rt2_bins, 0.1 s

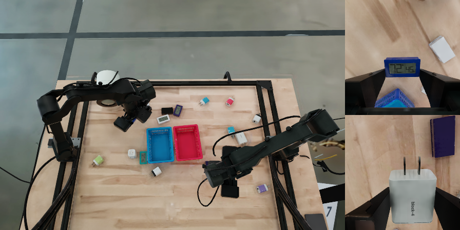R -102 -212 92, 0 -1 -100, 99 -11 0, 40. L 156 176 71, 0 2 -100, 84 -54 -1, 57. Camera -273 -5 1031, 42 1 -91, 0 -100 -1

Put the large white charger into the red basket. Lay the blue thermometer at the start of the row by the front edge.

0 128 128 128 128 128 128 165 118 129 132 127 128 132 118
